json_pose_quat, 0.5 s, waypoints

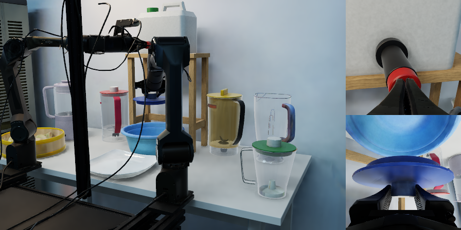R 374 1 245, 63 49 -60, -61 79 0, 38. L 348 18 438, 97 -23 0, -23 -97 1, 0. Camera -817 -725 421, 87 46 -18, 47 -88 -1
{"right": {"position": [0.374, 0.001, 0.245], "rotation": [0.424, -0.289, 0.845, 0.148], "gripper": 0.038}, "left": {"position": [0.348, 0.018, 0.438], "rotation": [0.085, 0.702, -0.078, 0.702], "gripper": 0.000}}

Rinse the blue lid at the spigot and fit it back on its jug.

{"right": {"gripper": 0.000}, "left": {"position": [0.331, 0.017, 0.437], "rotation": [0.087, 0.700, -0.083, 0.703]}}
